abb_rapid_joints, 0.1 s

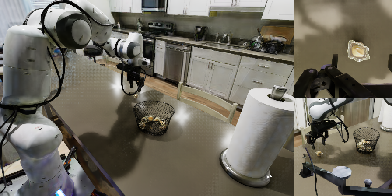R joints 12 18 6 -104 -2 120 20, 598 196 69, -2 0 -100, 0 100 0, 75. Camera -2 -529 525, 61 63 -48, 72 -69 3
MoveAbsJ [12.3,17.6,6.3,-103.5,-1.8,120.1,20.4], vmax, fine, tool0;
g_MoveTo 75.3;

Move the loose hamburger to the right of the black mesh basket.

MoveAbsJ [12.2,20.1,6.0,-106.6,-2.1,126.7,20.8], vmax, fine, tool0;
g_MoveTo 70.2;
